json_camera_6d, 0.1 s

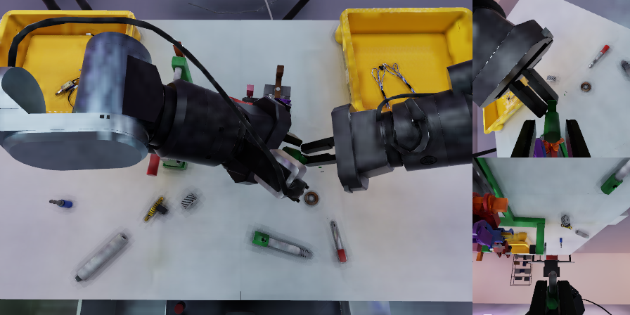R 112 -3 408, -78 18 60, -1 96 -29, 8. L 78 -9 393, 80 18 58, -43 83 34, 27. Camera 602, 0 -29 -96
{"right": {"position": [0.112, -0.003, 0.408], "rotation": [0.627, 0.229, 0.744, -0.006, 0.957, -0.290], "gripper": 0.008}, "left": {"position": [0.078, -0.009, 0.393], "rotation": [0.418, 0.523, -0.742, -0.434, 0.833, 0.342], "gripper": 0.027}}

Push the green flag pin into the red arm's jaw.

{"right": {"position": [0.112, -0.003, 0.408], "rotation": [0.627, 0.229, 0.744, -0.006, 0.957, -0.290], "gripper": 0.000}, "left": {"position": [0.079, -0.009, 0.396], "rotation": [0.425, 0.518, -0.742, -0.433, 0.837, 0.335], "gripper": 0.027}}
